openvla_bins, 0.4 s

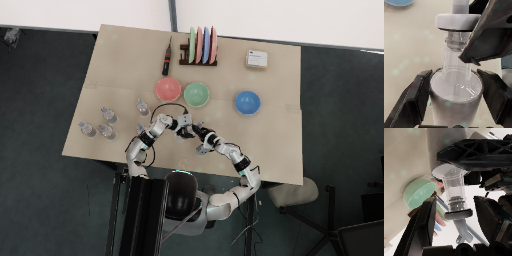R 25 0 1253, -58 -45 68, -69 -16 -70, 44. L 3 12 1289, 77 26 57, 5 88 -47, 53. Camera 1367, 0 -29 -96

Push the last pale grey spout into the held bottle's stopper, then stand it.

130 129 126 128 129 128 139 128 128 128 128 128 128 133
